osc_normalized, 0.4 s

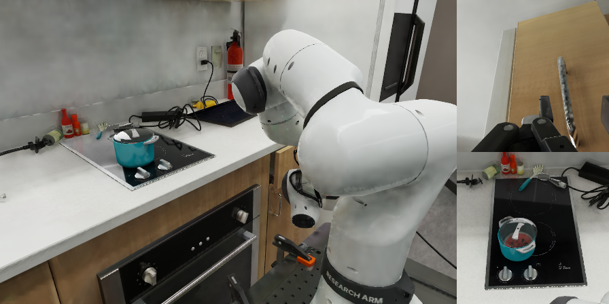R 393 -602 73, 40 -91 11, 27 0 -96, 42. Camera -107 419 587, 64 -67 -39, -72 -69 0

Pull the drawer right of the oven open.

[0.146, -0.263, 0.034, 0.000, 0.000, 0.000, 0.05]
